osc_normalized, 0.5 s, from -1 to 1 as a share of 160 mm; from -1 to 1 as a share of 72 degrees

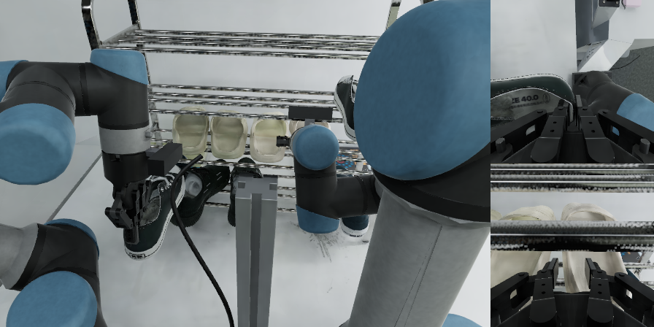R 488 -90 265, 88 0 -48, 0 -100 -1, 34. L 136 219 269, -26 2 -97, -97 1 26, 6. Camera -244 -20 693, 82 9 -57, 10 -99 0

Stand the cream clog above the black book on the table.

[0.070, -0.001, -0.052, 0.000, 0.000, 0.000, 0.29, 0.000, 0.000, 0.000, 0.000, 0.000, 0.000, 1.00]
